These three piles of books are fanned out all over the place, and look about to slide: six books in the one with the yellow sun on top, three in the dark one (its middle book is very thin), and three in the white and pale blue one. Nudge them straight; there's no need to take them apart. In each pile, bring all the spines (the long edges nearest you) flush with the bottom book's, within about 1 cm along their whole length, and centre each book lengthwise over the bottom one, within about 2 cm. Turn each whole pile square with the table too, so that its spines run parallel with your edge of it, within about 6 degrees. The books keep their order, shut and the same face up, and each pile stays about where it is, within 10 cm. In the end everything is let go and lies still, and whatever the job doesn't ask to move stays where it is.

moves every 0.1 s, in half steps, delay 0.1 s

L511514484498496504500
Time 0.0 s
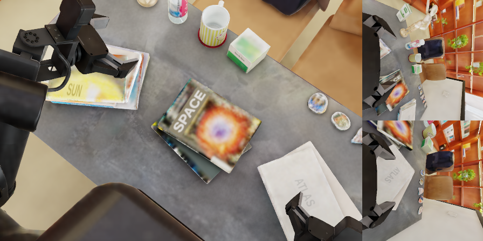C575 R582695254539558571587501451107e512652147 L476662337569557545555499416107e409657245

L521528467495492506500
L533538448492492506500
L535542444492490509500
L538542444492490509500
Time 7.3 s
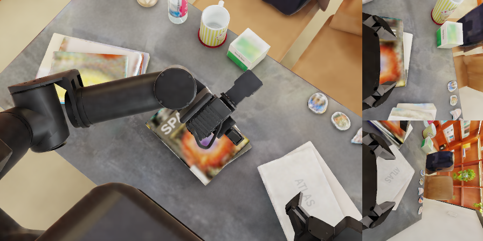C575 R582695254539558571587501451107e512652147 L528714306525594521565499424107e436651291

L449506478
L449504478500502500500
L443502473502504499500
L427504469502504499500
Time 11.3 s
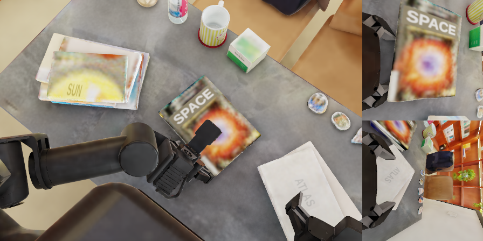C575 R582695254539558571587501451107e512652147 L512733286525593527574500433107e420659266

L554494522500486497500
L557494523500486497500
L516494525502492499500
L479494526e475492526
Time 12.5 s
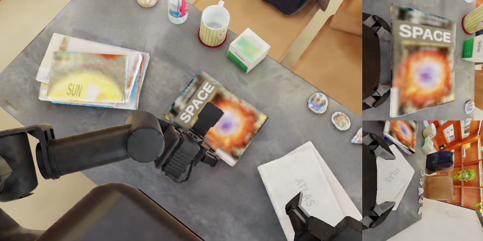C575 R582695254539558571587501451107e512652147 L514732295524593530579499439107e422659270

L504498509
L508498511
L510496513
L511494514
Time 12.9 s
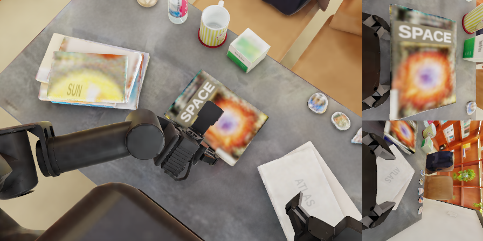C575 R582695254539558571587501451107e512652147 L514732296523593529579499438107e423659271

L510494513
L507494510
L506496508
L506496508
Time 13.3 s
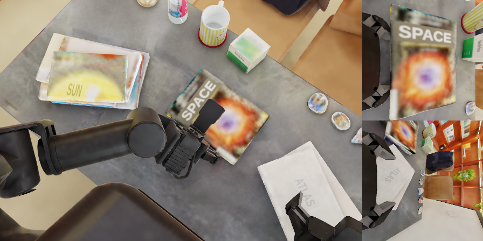C575 R582695254539558571587501451107e512652147 L514732297523593529579499438107e423659271

L505496506
L505496506
L505496506
L505496506
L504496505
L502498503
hold
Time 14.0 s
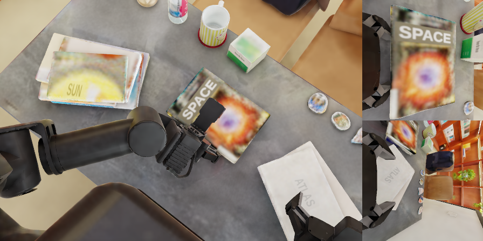C575 R582695254539558571587501451107e512652147 L515732298524593529579499439107e424659272

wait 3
L498480497
L495460494
L485462476506500495500
L472478459511502492500
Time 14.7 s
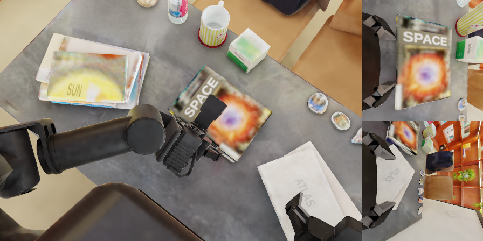C575 R582695254539558571587501451107e512652147 L515726298525591532580499440107e422658271

L466484441516502488500
L469480441521502484500
L471478437521504484500
L471480437519504486500
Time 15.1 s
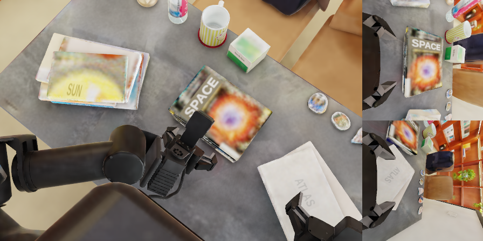C575 R582695254539558571587501451107e512652147 L512719293535581546580500440107e411657265

L472480439519504486500
L473480440519504486500
L478494454508504494500
L485510469e484494482
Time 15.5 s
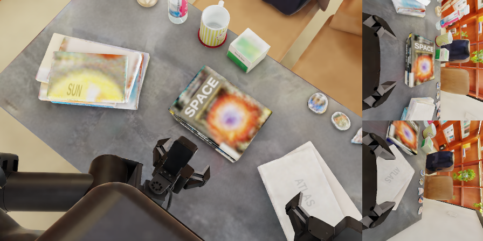C575 R582695254539558571587501451107e512652147 L508712285544568558580500440107e402654259

L492510486e493498488
L494508489
L496508488
L494506489
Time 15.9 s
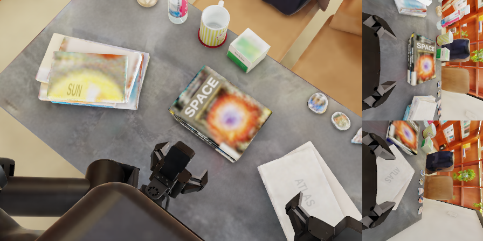C575 R582695254539558571587501451107e512652147 L508713284545568558579500439107e400653257

L496506491
L498504494
L499502496
hold
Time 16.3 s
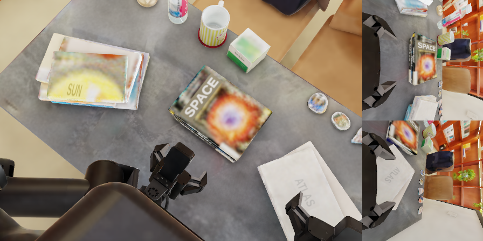C575 R582695254539558571587501451107e511652147 L507713283544569557579500439107e400653257

hold
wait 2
R484510479495512504500
R470518460489522506500
R452526449487528510500e450478483
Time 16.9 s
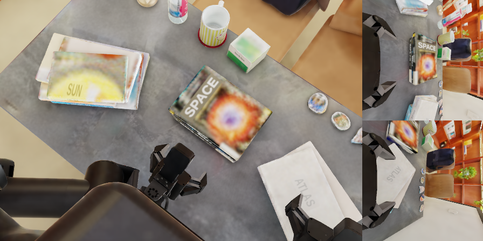C575 R580697250544562565583500444107e508651146 L507713283544569557579500439107e400653257

R451524447487528512500e454474479
R463518463492516509500
R465516466493518508500
R460522453490526510500e458476491
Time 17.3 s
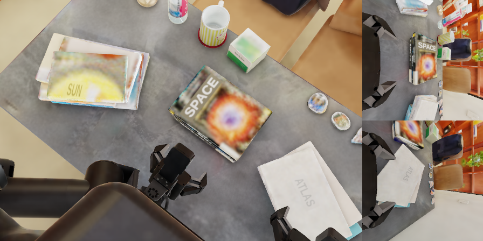C575 R573700243550568554574500432107e500648144 L507713283544569557579500439107e400653257

R464518465493520510500e484482485
R469516468493516508500
R475514466493518508500
R468516467493518510500e489484486
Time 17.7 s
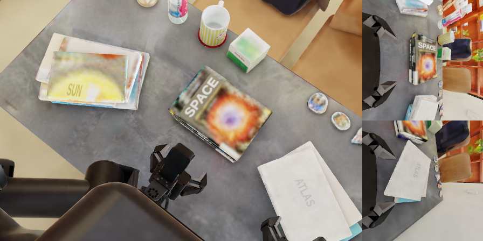C575 R567704235553574542563500422107e495644142 L507713283544569557579500439107e400653257

R480510477495512506500e502490483
R484508482497508502500
R485508484497508502500
R482510483496508505500e508492484
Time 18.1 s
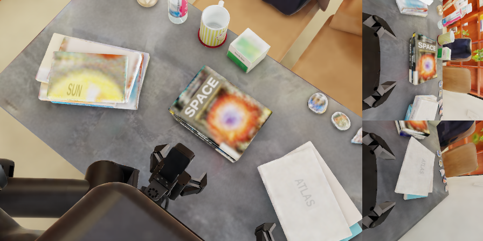C575 R563706230554577535555500417107e494642140 L507713283544569557579500439107e400653257

R486506485498508504500e520496480
R490506487497504502500
R489508488498504504500
R489508488498504504500e518496484
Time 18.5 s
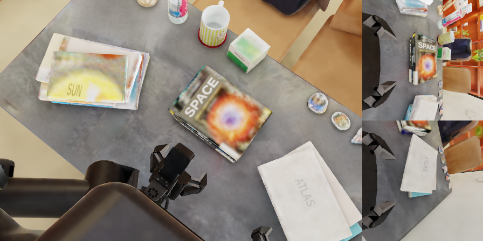C575 R561707228553579531551500414107e495641138 L507713283544569557579500439107e400653257

R490506487498506504500e529498479
R495504494
hold
hold
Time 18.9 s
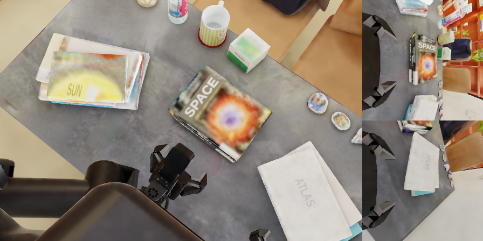C575 R560708226552580529549500413107e498641136 L507713283544569557579500439107e400653257

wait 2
R496522511496500508500
R491542522490500517500
R493554530488500521500e535552554
R496556535488500524500e547554557
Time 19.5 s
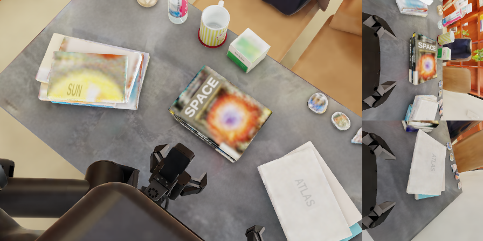C575 R557715229543587524549500413107e500646142 L507713283544569557579500439107e400653257

R499556533486498521500
R502548533489500518500
R511526532496502511500e540528537
R528506524e552518513
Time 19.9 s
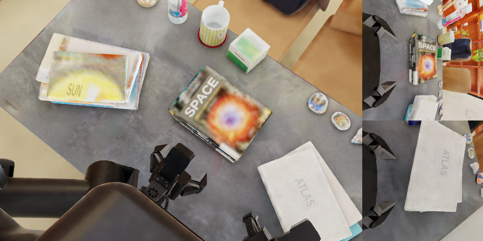C575 R556725234531594517549500413107e507654152 L507713283544569557579500439107e400653257

R538500517
R535500517
R536498515
R538498511e559506499
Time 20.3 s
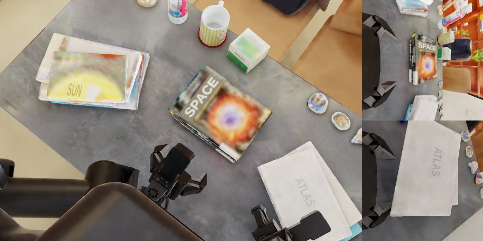C575 R561725237531594517550500413107e515656154 L507713283544569557579500439107e400653257

R541498512e568502491
R542500509
R536498515
R536498518
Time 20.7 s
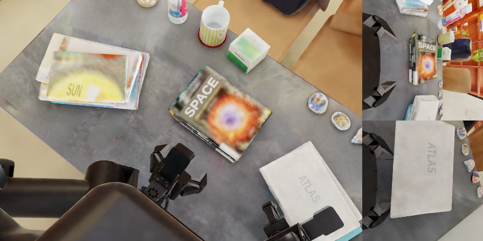C575 R568725239531594517549499413107e524657154 L507713283544569557579500439107e400653257

R515508506502494499500e544494489
R491520494502488499500e543488471
R480540487497482500500
R478550491498480501500
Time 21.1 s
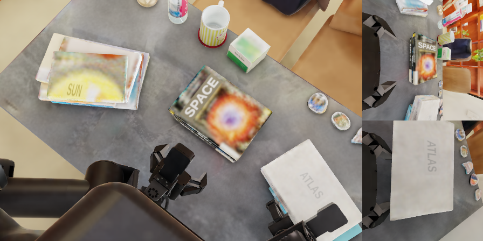C575 R569729240530593520555500417107e532656153 L507713283544569557579500439107e400653257

R502528499500482500500
R521506504499484498500
R538496511499480498500
R544496515500478500500
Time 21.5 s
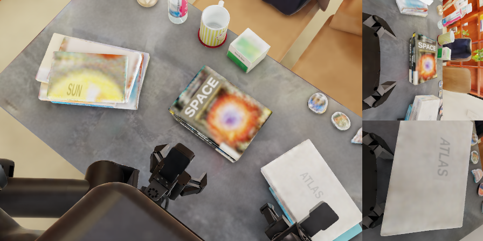C575 R570733240527594522565500424107e537655152 L507713283544569557579500439107e400653257

R556492518500480497500
R556492521502482496500
R553494521502486496500
R552494519500488497500
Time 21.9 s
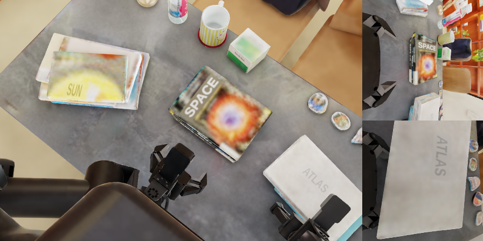C575 R578733243523594526575500433107e547653155 L507713283544569557579500439107e400653257

R549496519500488497500
R549494519500490497500
R534494512502494499500
R510494513502500499500
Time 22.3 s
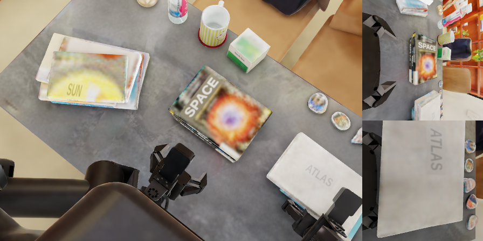C575 R586733246521594528579500439107e554652158 L507713283544569557579500439107e400653257

R488498511
R479500516502504499500
R480500513
R490498513
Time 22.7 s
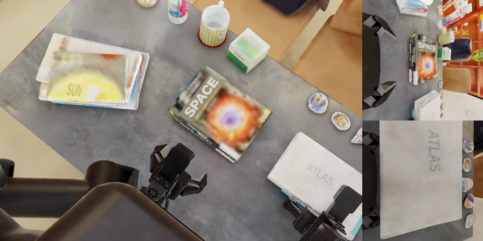C575 R585733247523593527578499438107e554652159 L507713283544569557579500439107e400653257

R501498514
R505498516
R508496521
R509494518
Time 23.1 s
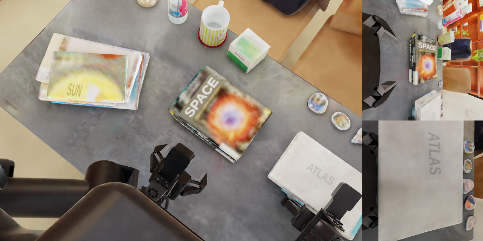C575 R585733248523594527579499438107e554653161 L507713283544569557579500439107e400653257

R505494514
R501494512
R500494510
R500494510
R500494510
R502496509
R502496509
R502496506
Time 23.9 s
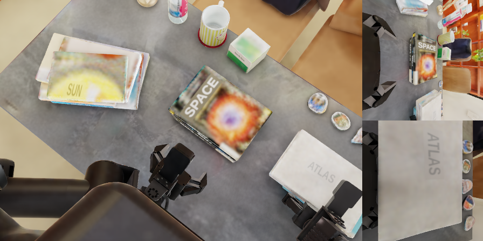C575 R586733250523594527579499438107e554653162 L507713283544569557579500439107e400653257

R501498504
R500498503
R479480496501502494500
R458460487502504486500
R442462496498508477500
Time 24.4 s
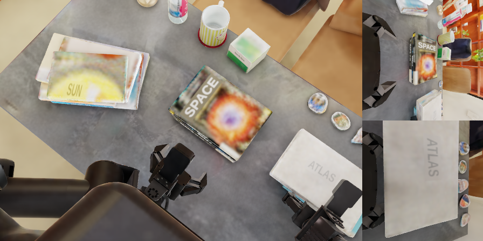C575 R585729250527592528577496437107e552654161 L507713283544569557579500439107e400653257

R438478501489512471500
R432482519490512470500
R436480521490512470500
R434482519490514470500
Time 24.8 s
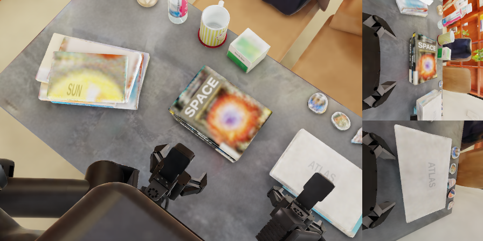C575 R576722252551584519567475430107e539658162 L507713283544569557579500439107e400653257

R437480522492514469500
R437484522490514470500
R441484524490516470500
R478492541494510482500
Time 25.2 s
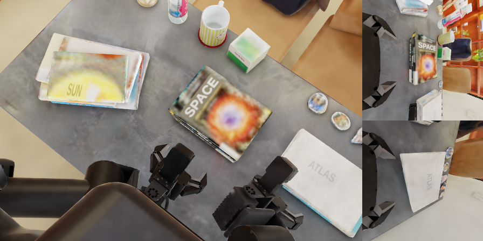C575 R567716256572569507549456425107e528661171 L507713283544569557579500439107e400653257

R513502555
R537502547498500497500
R539504546
R541508549
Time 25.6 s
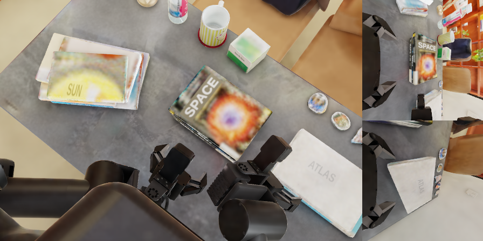C575 R570715266576565504545453424107e527662182 L507713283544569557579500439107e400653257

R539504546
R535506541
R534512539
R534510512
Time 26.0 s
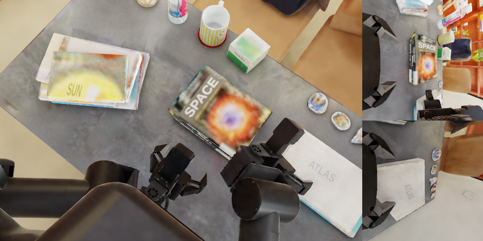C575 R579716276576565504545453424107e531661191 L507713283544569557579500439107e400653257

R530504487
R527508470
R529510466
R531510462e533498473
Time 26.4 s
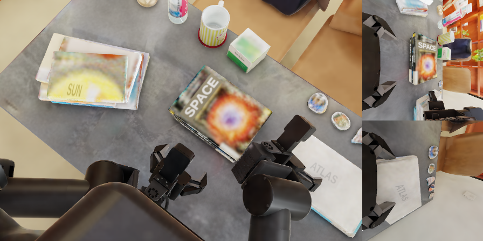C575 R583716276575566505545454424107e535660192 L507713283544569557579500439107e400653257

R536508458e536498471
R540506460495500496500
R537506463
R499498461496504498500
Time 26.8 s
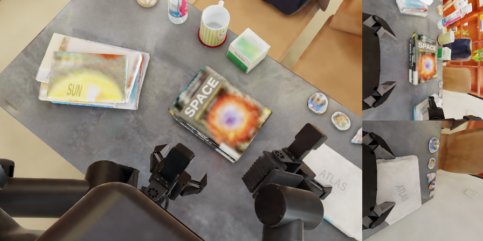C575 R588716271575566505546454424107e539660187 L507713283544569557579500439107e400653257

R463490457499506498500
R440494450501504502500
R437502442504504502500
R439508435504504502500
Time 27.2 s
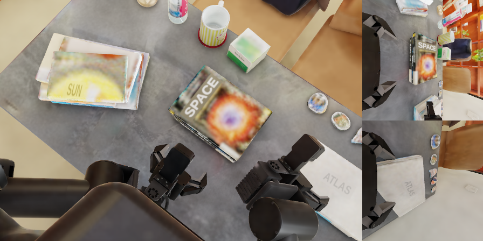C575 R583712264576565504542456421107e535661181 L507713283544569557579500439107e400653257

R461510447
R464510455507502502500
R465504459514506505500e463494443
R459510455512504506500e458492444
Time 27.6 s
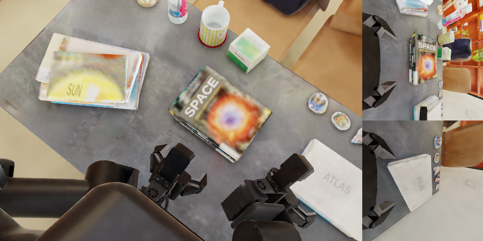C575 R575712256575565506539462416107e530661170 L507713283544569557579500439107e400653257

R467510462510504507500
R470510470511504504500
R479508476510502503500
R479510478507500502500
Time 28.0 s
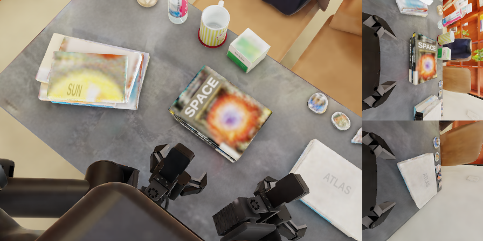C575 R570712252574567510537473411107e524659162 L507713283544569557579500439107e400653257

R483508480507500502500
R483508480507500502500
R484508479506502501500
R483508480504502502500
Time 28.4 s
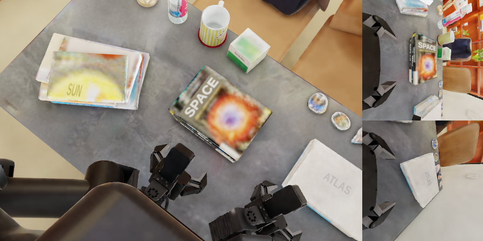C575 R568712249573567514535481408107e522658157 L507713283544569557579500439107e400653257

R485508484
R492508489
R494508492
R495508494
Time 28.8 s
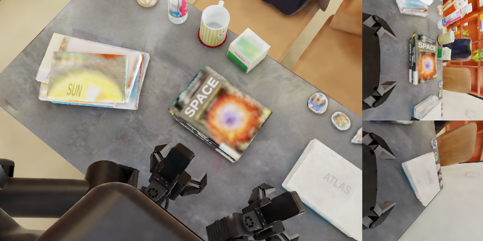C575 R566712248573567515535482408107e521657156 L507713283544569557579500439107e400653257

R495508494
R495508494
R495506494
R498504497
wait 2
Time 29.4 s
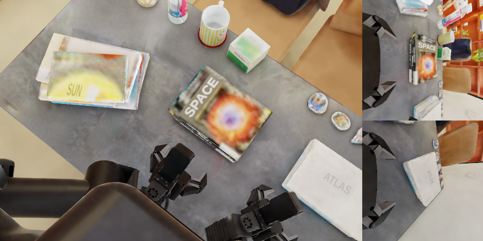C575 R566713247572567514535482408107e521657155 L507713283544569557579500439107e400653257

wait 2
R503500500500498500500e502498496
R511502504501492502500e504498495
R522506509502486503500e504498492
R532508509501482504500e506496491
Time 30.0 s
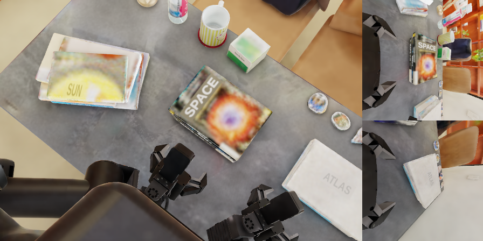C575 R567713248571568518540482410107e521657155 L507713283544569557579500439107e400653257

R538512507499478506500e507496490
R540512503500476507500e508494487
R538514494500474513500e508494484
R534516485498474514500e508492481
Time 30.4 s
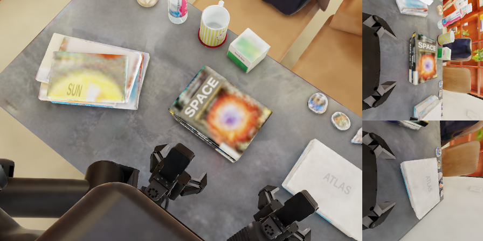C575 R572717251562572530556486419107e523656153 L507713283544569557579500439107e400653257

R532514476498476517500e510492483
R525512469496478518500e510492483
R521508464498480517500e508492484
R514506465498484517500e506492485
